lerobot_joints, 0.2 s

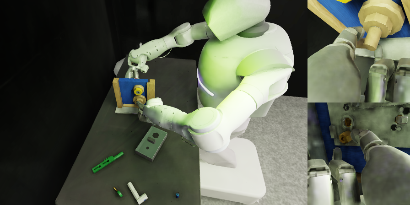R joints 73 -26 4 44 -37 44 -12, 517 -87 86, -47 77 -43, -62 5 78, 32, tips -52 -70 199, -48 -108 198, -29 -73 101, -9 -76 96, 11 -84 87. L joints 81 -42 -18 88 43 -22 -15, 485 33 84, 37 -92 -11, -15 6 -99, 33, tips -46 75 196, -46 117 195, -23 80 98, -2 81 92, 15 86 84. Camera 364 727 826, 4 -70 -72, -100 -5 0
{"right_j1.pos": 72.8, "right_j2.pos": -25.9, "right_j3.pos": 4.0, "right_j4.pos": 43.6, "right_j5.pos": -36.7, "right_j6.pos": 43.7, "right_j7.pos": -11.6, "right_grip.pos": 34, "right_thumb_x.pos": -51.7, "right_thumb_y.pos": -69.8, "right_thumb_z.pos": 199.3, "right_index_x.pos": -48.2, "right_index_y.pos": -108.2, "right_index_z.pos": 197.6, "right_middle_x.pos": -29.1, "right_middle_y.pos": -73.4, "right_middle_z.pos": 100.8, "right_ring_x.pos": -8.9, "right_ring_y.pos": -76.5, "right_ring_z.pos": 95.9, "right_little_x.pos": 10.6, "right_little_y.pos": -84.5, "right_little_z.pos": 87.0, "left_j1.pos": 80.6, "left_j2.pos": -42.3, "left_j3.pos": -17.7, "left_j4.pos": 87.5, "left_j5.pos": 43.1, "left_j6.pos": -22.4, "left_j7.pos": -15.1, "left_grip.pos": 35, "left_thumb_x.pos": -46.4, "left_thumb_y.pos": 75.1, "left_thumb_z.pos": 196.3, "left_index_x.pos": -45.6, "left_index_y.pos": 116.9, "left_index_z.pos": 195.5, "left_middle_x.pos": -23.1, "left_middle_y.pos": 79.9, "left_middle_z.pos": 98.1, "left_ring_x.pos": -2.3, "left_ring_y.pos": 81.1, "left_ring_z.pos": 92.4, "left_little_x.pos": 14.9, "left_little_y.pos": 85.8, "left_little_z.pos": 84.0}

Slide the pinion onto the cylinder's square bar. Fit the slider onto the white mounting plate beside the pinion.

{"right_j1.pos": 73.0, "right_j2.pos": -25.8, "right_j3.pos": 4.0, "right_j4.pos": 42.9, "right_j5.pos": -36.9, "right_j6.pos": 44.4, "right_j7.pos": -11.2, "right_grip.pos": 36, "right_thumb_x.pos": -51.6, "right_thumb_y.pos": -70.0, "right_thumb_z.pos": 199.2, "right_index_x.pos": -48.2, "right_index_y.pos": -108.2, "right_index_z.pos": 197.6, "right_middle_x.pos": -29.1, "right_middle_y.pos": -73.4, "right_middle_z.pos": 100.7, "right_ring_x.pos": -8.9, "right_ring_y.pos": -76.5, "right_ring_z.pos": 95.9, "right_little_x.pos": 10.5, "right_little_y.pos": -84.5, "right_little_z.pos": 87.0, "left_j1.pos": 80.6, "left_j2.pos": -42.9, "left_j3.pos": -17.9, "left_j4.pos": 87.9, "left_j5.pos": 42.9, "left_j6.pos": -22.2, "left_j7.pos": -15.2, "left_grip.pos": 38, "left_thumb_x.pos": -46.4, "left_thumb_y.pos": 75.2, "left_thumb_z.pos": 196.2, "left_index_x.pos": -45.4, "left_index_y.pos": 116.5, "left_index_z.pos": 195.3, "left_middle_x.pos": -23.1, "left_middle_y.pos": 80.0, "left_middle_z.pos": 98.0, "left_ring_x.pos": -2.3, "left_ring_y.pos": 81.1, "left_ring_z.pos": 92.4, "left_little_x.pos": 14.9, "left_little_y.pos": 85.8, "left_little_z.pos": 84.0}
